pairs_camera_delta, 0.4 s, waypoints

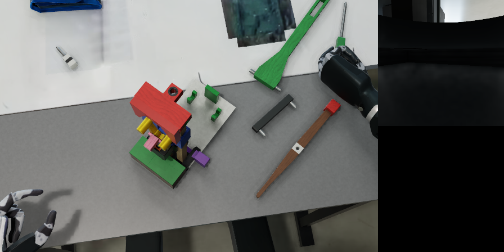R 317 -156 1088, 21 -80 56, -98 -21 6, 27, tips 20 91 173, 21 138 190, 2 93 123, -16 98 125, -34 101 121. L -236 129 858, 83 -51 23, -44 -84 -31, 34, tips 11 89 170, 14 143 182, 20 94 118, 37 92 111, 53 94 119. Camera 1018, 0 -27 -96

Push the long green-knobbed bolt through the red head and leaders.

R: position x=-3 y=-2 z=-1 rotation rx=+0.6 ry=-0.1 rz=-0.2 grip=-1 thumb thumb_x=+0 thumb_y=+0 thumb_z=+0 ring ring_x=+0 ring_y=+0 ring_z=+0 | L: rotation rx=-0.2 ry=+0.0 rz=-0.2 grip=+6 thumb thumb_x=+0 thumb_y=+1 thumb_z=+0 index index_x=+0 index_y=+0 index_z=+0
